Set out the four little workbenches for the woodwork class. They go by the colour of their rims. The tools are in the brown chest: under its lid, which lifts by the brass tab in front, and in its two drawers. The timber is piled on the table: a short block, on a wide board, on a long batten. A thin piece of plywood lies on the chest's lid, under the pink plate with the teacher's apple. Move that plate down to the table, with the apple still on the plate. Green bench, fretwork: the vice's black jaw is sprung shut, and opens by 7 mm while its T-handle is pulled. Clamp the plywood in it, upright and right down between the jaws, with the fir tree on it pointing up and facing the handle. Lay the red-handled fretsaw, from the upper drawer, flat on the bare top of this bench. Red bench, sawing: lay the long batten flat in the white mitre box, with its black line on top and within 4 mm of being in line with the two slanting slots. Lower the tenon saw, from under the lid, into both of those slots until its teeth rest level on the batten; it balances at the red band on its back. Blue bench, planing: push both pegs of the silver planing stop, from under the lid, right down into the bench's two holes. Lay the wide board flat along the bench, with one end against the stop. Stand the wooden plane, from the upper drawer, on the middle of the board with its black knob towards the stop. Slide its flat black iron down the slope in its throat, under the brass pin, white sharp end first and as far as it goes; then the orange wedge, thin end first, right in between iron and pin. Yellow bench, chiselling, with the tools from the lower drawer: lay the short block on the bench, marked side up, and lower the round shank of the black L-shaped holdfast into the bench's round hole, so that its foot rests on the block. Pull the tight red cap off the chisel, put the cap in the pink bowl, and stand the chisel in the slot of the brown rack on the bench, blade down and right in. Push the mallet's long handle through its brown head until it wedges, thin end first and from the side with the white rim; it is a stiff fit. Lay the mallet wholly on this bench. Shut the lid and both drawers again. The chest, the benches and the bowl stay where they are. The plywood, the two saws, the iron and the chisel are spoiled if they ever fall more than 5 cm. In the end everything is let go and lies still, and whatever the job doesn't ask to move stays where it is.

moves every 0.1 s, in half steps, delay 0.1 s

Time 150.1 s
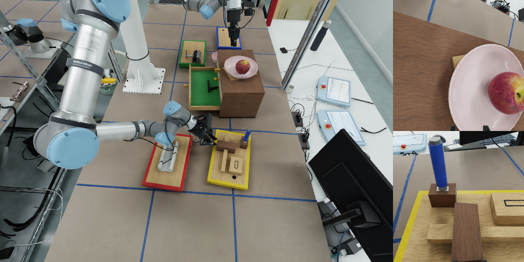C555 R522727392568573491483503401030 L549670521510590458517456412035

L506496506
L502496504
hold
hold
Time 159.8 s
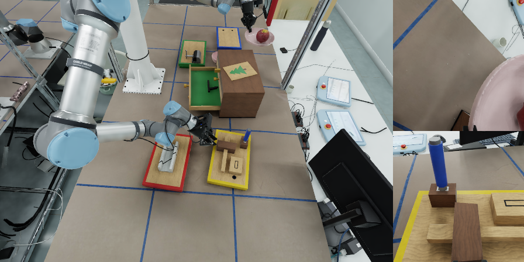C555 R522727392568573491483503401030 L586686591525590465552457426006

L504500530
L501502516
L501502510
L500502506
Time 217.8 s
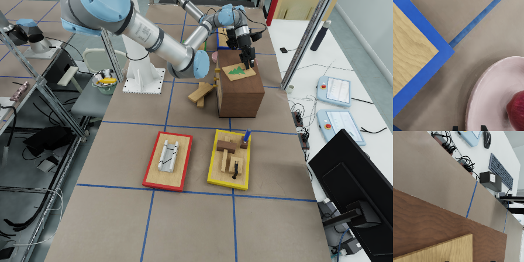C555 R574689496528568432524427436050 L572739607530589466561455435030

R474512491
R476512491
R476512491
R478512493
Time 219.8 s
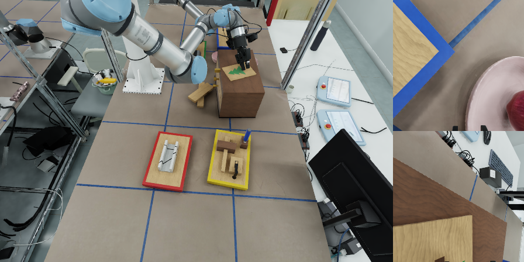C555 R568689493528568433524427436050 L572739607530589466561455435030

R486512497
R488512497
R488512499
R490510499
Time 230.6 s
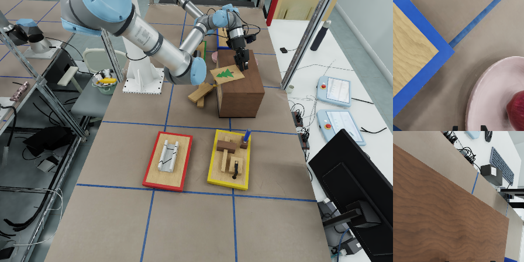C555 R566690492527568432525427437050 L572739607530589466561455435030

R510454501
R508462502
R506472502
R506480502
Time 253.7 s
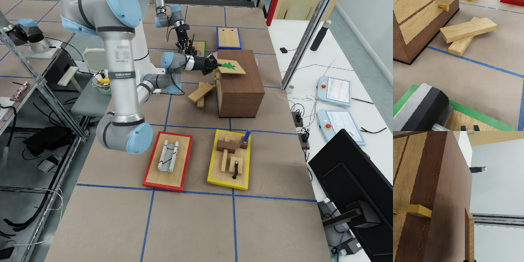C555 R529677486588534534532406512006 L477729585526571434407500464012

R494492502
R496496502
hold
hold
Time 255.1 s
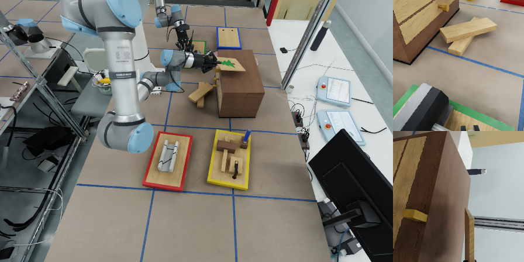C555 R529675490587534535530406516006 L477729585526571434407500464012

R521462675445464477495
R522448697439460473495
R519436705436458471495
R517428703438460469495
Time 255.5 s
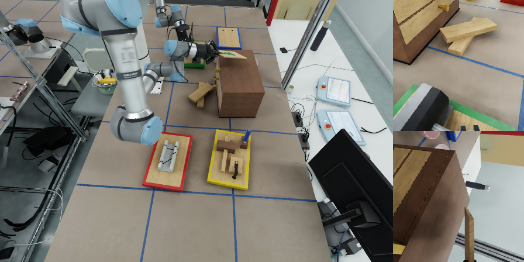C555 R531671509585534539518410539006 L477729585526571434407500464012

R512424688442462471495
R508430660451468475495
R504442620463476480495
R502462580475484487495
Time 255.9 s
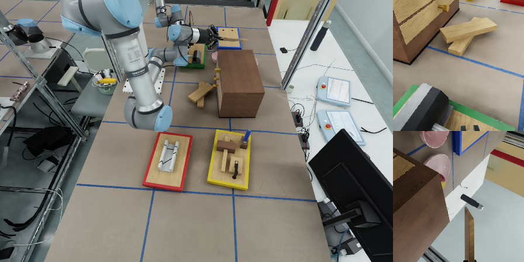C555 R533663531583534544500421561006 L477729585526571434407500464012

R500476546486490493495
R501488524492494496495
R501496512
R500498506
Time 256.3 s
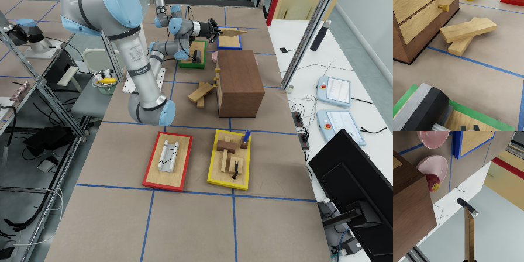C555 R533659539582535546493426567006 L477729585526571434407500464012

R502500504
hold
R502502504
R503508510492498498495
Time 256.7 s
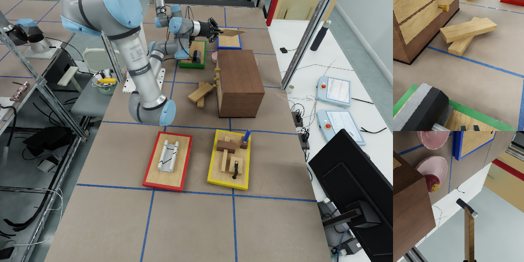C555 R533659540582535546493427568006 L477729585526571434407500464012

R501520524484492499495
R500534540470486500495
R497550556458480500495
R494562572446474501495
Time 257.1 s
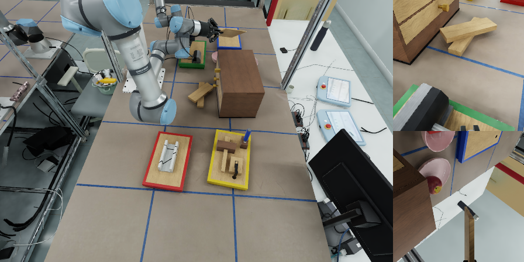C555 R533661542580537546490431572006 L477729585526571434407500464012

R490574585436468501495
R485584595428460502495
R479590601420454504495
R472594606416446506495
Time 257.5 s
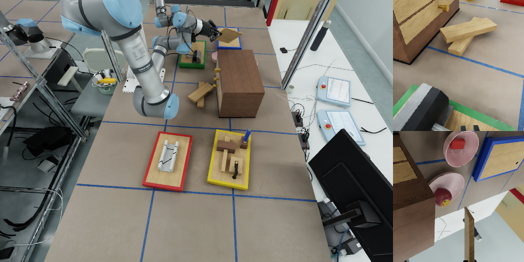C555 R532669552574550545480452585006 L477729585526571434407500464012

R464594606412440509495
R455592604410434511495
R447586599411428515495
R437578593413424517495
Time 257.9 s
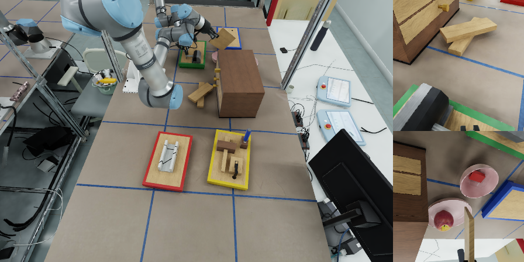C555 R529681565562567540460483590006 L477729585526571434407500464012

R428566586417422520495
R422554576421420524495
R416540569425420528495
R411526561431420530495
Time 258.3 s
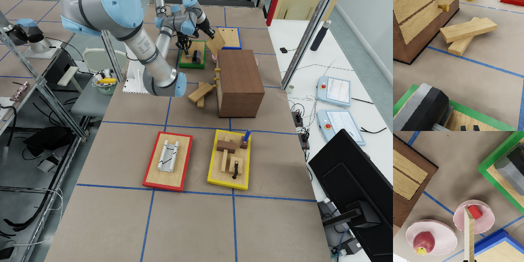C555 R521689575545584530433509574006 L477729585526571434407500464012

R409512553440422533495
R406500545446424535495
R408490539454428534495
R412482533460434534495
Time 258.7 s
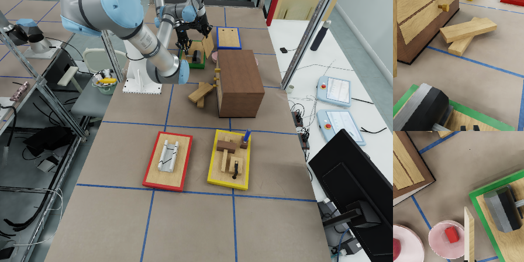C555 R511692582525595516412515544006 L477729585526571434407500464012

R417474526466442532495
R425472522472450530495
R433472518477458527495
R445474513483466523495
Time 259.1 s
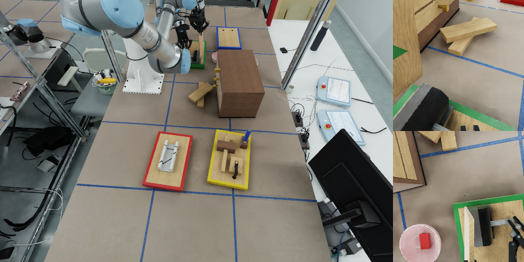C555 R501689585509599505402508519006 L477729585526571434407500464012

R458480510489476517495
R472488505495484510495
R484494503496492506495
R490498503
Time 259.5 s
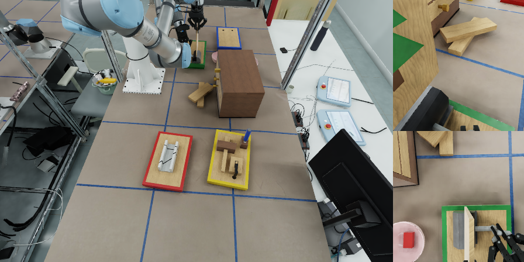C555 R496687586501600500400501507006 L477729585526571434407500464012

R494500502
R496500502
hold
hold
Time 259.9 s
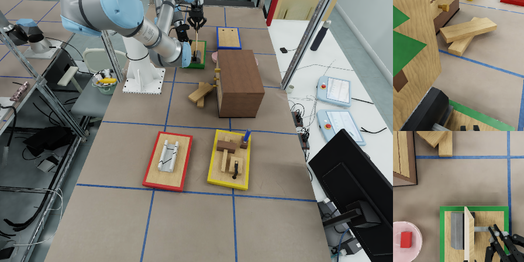C555 R495686587500600500400500506006 L477729585526571434407500464012

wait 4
L498500498
L494500498
L492500498
L488500499
L486498499
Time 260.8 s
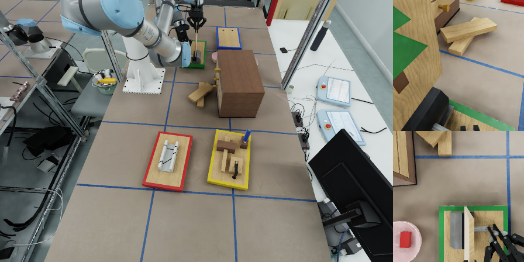C555 R495686587500600500400500506006 L477729585526571434407500463012

L484498499
R500504500 L486500499
R500508500 L490500499
R502512498500500498495 L494500498
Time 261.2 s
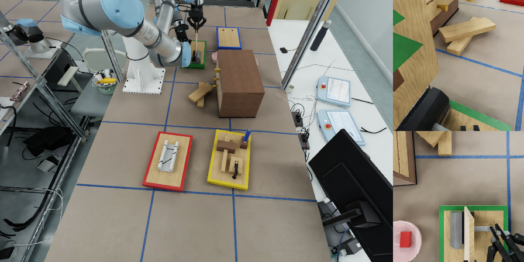C555 R495686587500600500400500506006 L475729585526571434407500463012

R502516498 L494500498
R500518498 L496500498
R500516498 L496500498
R500516498 L496500498
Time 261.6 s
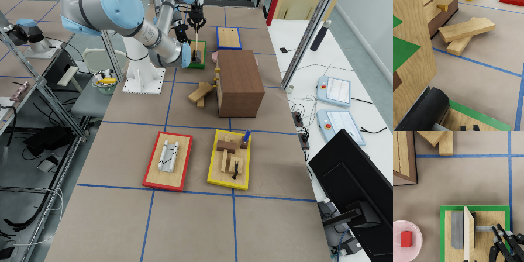C555 R495687587501600500400501506006 L475729585526571434407500463012

R500516498 L496500498
R500516498
R498514498
R498514498
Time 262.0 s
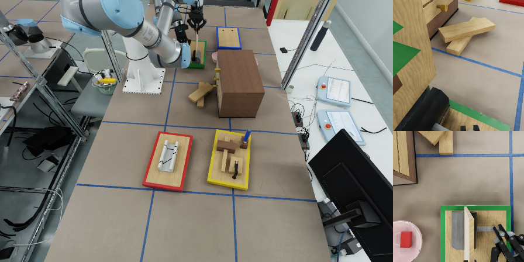C555 R495689587501600500400501506006 L475729585526571434407500463012

R498514498
R498514498
R500512498
R500512498
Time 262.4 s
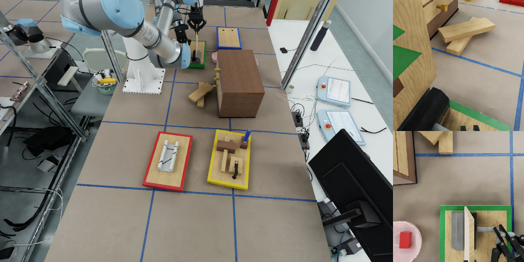C555 R495690587501600500400501506006 L475729585526571434407500463012

R500512498
R498512498
R498514498
R498512498
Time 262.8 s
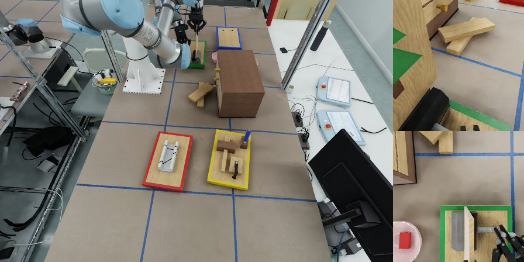C555 R495691587501600500400501506006 L475729585526571434407500463012

R498510498
R498508498
R500508498
R500506498
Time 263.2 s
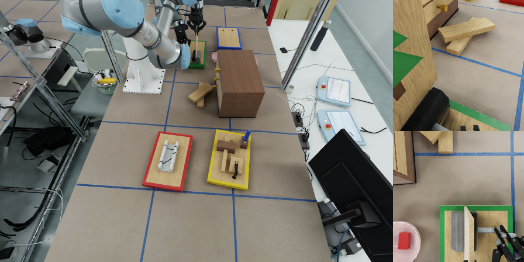C555 R495691587501600500400501506006 L475729585526571434407500463012

R500504498
hold
hold
hold
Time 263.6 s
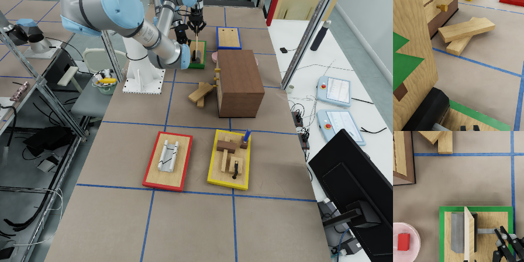C555 R495692587501600500400501506006 L475729585526571434407500463012

hold
R500506500
R500512500
R500518500
R500518502
R500520502
R500518500
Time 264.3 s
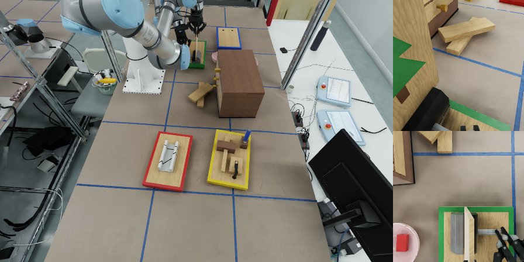C555 R495694587500600500400501506006 L475729585526571434407500463012

R500518500
R500516500
R500516500
R500514500
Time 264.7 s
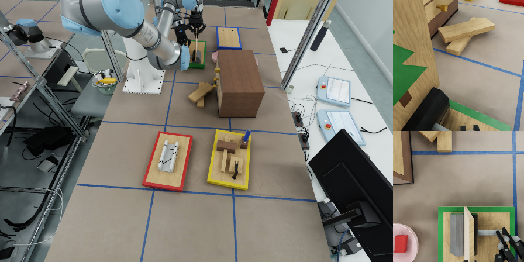C555 R495696587500600500400501506006 L475729585526571434407500463012

R500514500
R500510500
R500510500
R500508502
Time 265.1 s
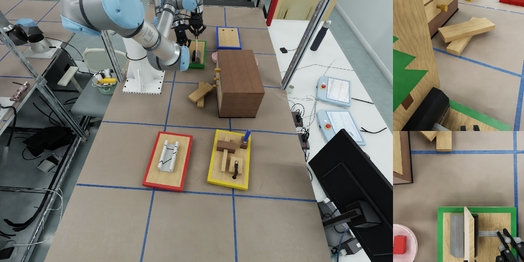C555 R495698587501600500400501506006 L475729585526571434407500463012

R502508502
R502508502
R502508500
R500508500
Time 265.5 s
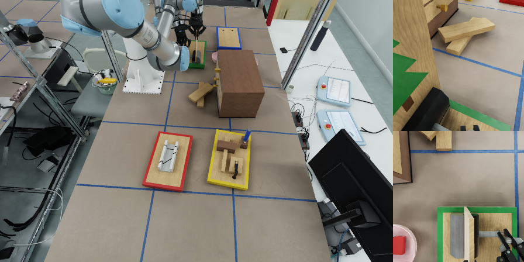C555 R495699587501600500400501506006 L475729585526571434407500463012

R500508500
R500506500
R500506500
R500508500
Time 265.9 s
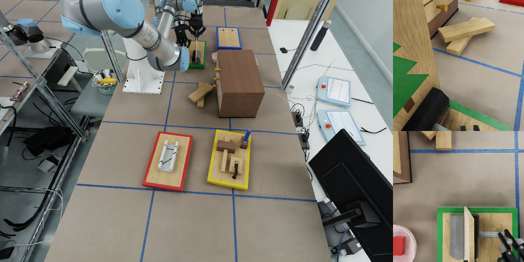C555 R495699587500600500400501506006 L475729585526571434407500463012

R500506500
R500508500
R500506500
R502506500
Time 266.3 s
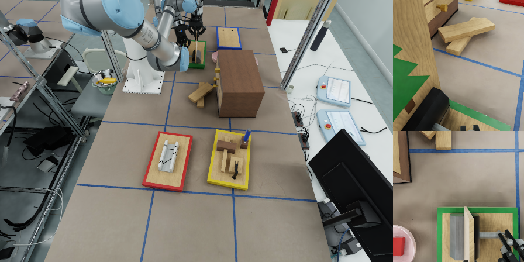C555 R495700587501600500400501506006 L475729585526571434407500463012

R500506500
R500506500
R500504500
R500506498
R500506498
R500506498
R500506498
R500506498
R500506498
R500506498
R500506498
R500506498
R500506498 L500500498
R500506498 L502500498
R500506498
R500506498 L504500498
R500506498 L506500498
R500506498 L506500498
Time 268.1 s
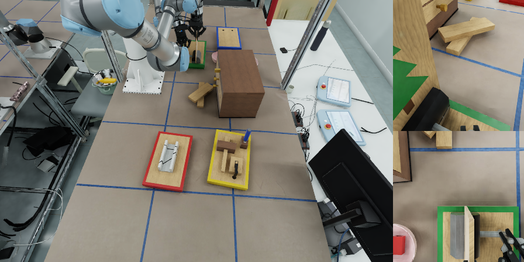C555 R495700587501600500400501506006 L475729585526571434407500463012

R500506498 L506500498
R500506498 L506500498
R500506498 L506500498
R500506496 L506500498
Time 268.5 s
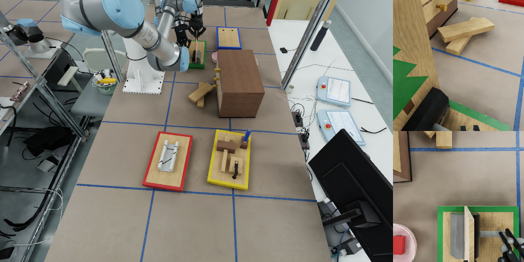C555 R495700587501600500400501506006 L475729585525571434407500464012

R500506496 L506500498
R500506496 L504500498
R500506496 L504500498
R500506496 L504500498
R500506496 L504500498
R500506496 L504500498
R500506496 L504500498
R500506496 L504500498
R500506496 L504500498
R500506496500500500525 L504500498500498500524
R500506496500500500525 L504500498500498500524
R500506496500500500525 L504500498500498500524
R500504498500500500525 L504500498500500498524
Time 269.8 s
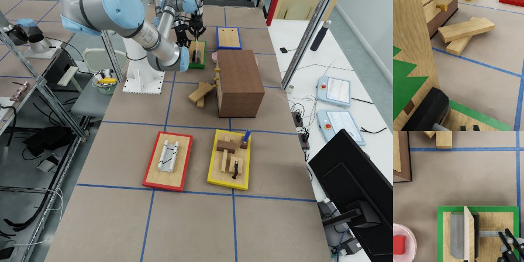C555 R495700587501600500400501506011 L475729585525571434407499463016

R500500500500500500513 L502502500500500500516
hold
hold
hold
hold
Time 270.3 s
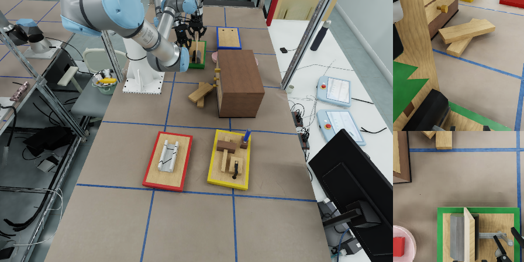C555 R495701587501600500400501506030 L475728584526571434407499463036

hold
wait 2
R498490502 L498490506
R498482502 L495484514
R498472502 L491474520
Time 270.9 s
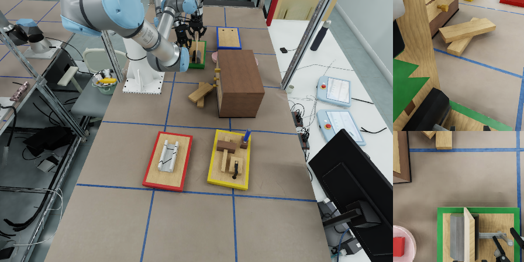C555 R495701587501600500400501506030 L475729585526571434407499463036

R500466502 L489468527
R500468500 L489470525
R502464500 L487472525
R504460498 L487472525
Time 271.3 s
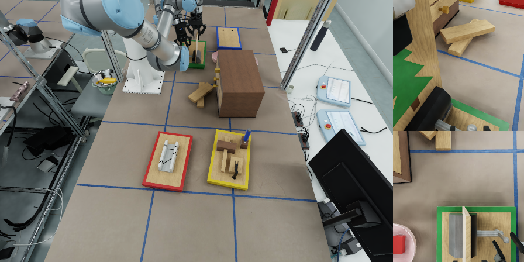C555 R495698587501600500400501506030 L475726588526571434407499463036

R504464498 L489478519
R504470498 L493484512
R504478500 L494490508
R504484500 L496494504
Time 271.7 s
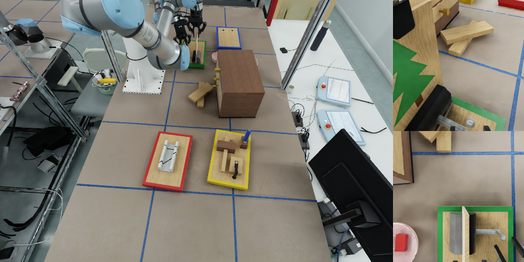C555 R495694587501600500400501506030 L474723590526571434407500463036

R504486500 L496496502
R504488500 L496496500
R504488498
R504488498
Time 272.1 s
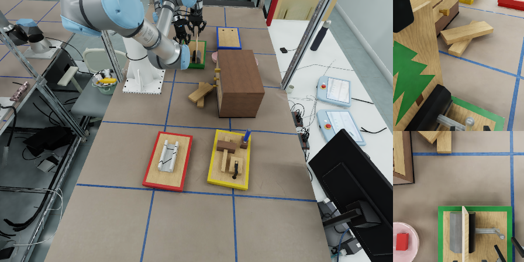C555 R495692587501600500400501506030 L473723590526571434407499463036

R504490498
R504492500
R504494500
R504496500
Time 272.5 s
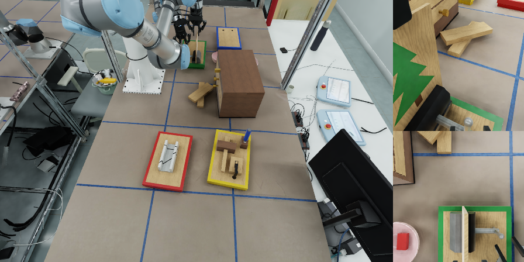C555 R494691587501600500400501506030 L473722590526571434407499463036

R504496500
R504498500
hold
hold
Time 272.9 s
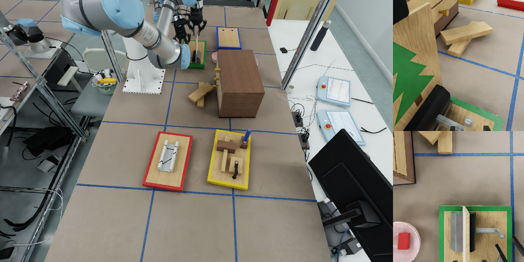C555 R495691587501600500400501506030 L473722590526571434407499463036

hold
R500500498
R502500496500504498500
R504500492502510498500
R507498488502520498500
R511500481502528498500
R515500475502536498500
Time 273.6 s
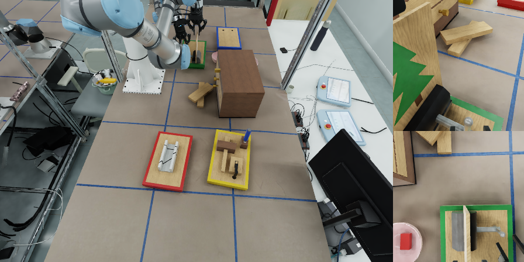C555 R496690586501600501400501509030 L473722590526571434407499463036

R518500471502544498500
R520498465504552498500
R524496461504560498500
R526496455506566496500
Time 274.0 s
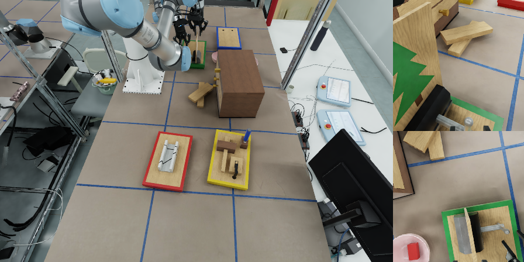C555 R498690584503600502404502526030 L473722590526571434407499463036

R527494450506572496500
R529492446506578496500
R529490444508582496500
R531490440508586498500
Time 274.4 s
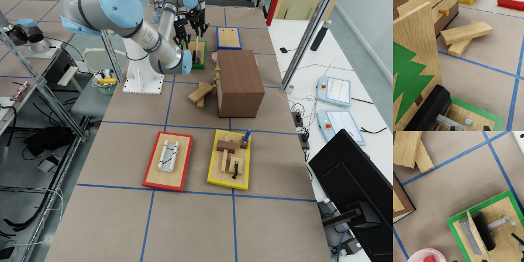C555 R501688578505600503415503553030 L473722590526571434407499463036

R531488438510588497500
R531488434510592497500
R530486432512594497500
R530484430512596497500
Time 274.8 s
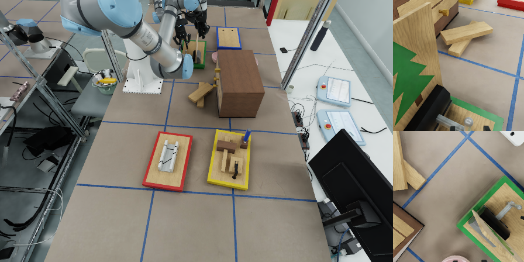C555 R505687571508600505440501580030 L473722590526571434407499463036

R528484428514596497500
R528482428514598497500
R526482429514598499500
R526480429516596499500
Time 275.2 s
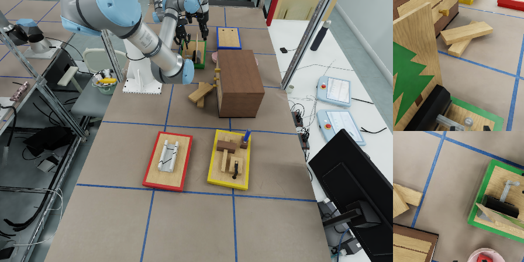C555 R508684563511599507476496597030 L473722590526571434407499463036

R524480429516594499500
R522480429516592499500
R520480429516590501500
R518480431516588501500
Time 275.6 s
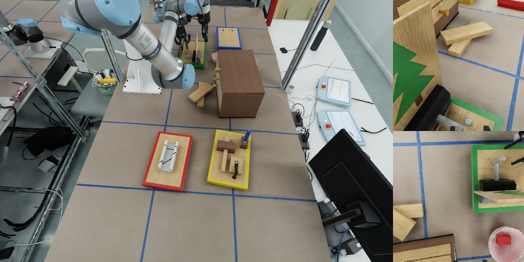C555 R511681555515599508515490598030 L473722590526571434407499463036

R516482433516584501500
R515482437516578501500
R513482441514574501500
R511484445514568501500
